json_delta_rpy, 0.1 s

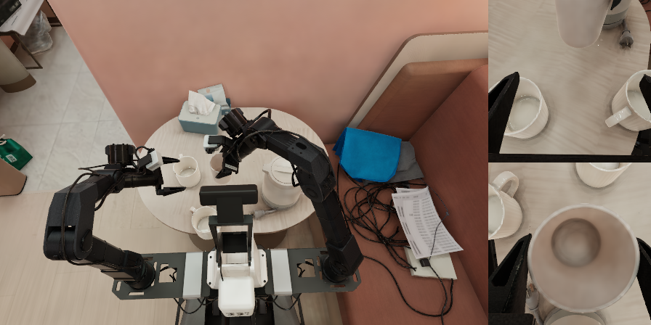R 291 48 205, 6 55 -83, 100 -9 1, 75. L 256 180 207, 27 -86 -42, -95 -30 0, 101. Camera -162 -13 963, 52 -2 -86, -3 -100 0

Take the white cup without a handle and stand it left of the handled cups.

{"right": {"position": {"x": -1.6, "y": 1.9, "z": 0.6}, "rotation": {"roll": 0.1, "pitch": 0.0, "yaw": 0.4}, "grip": 0.59}}
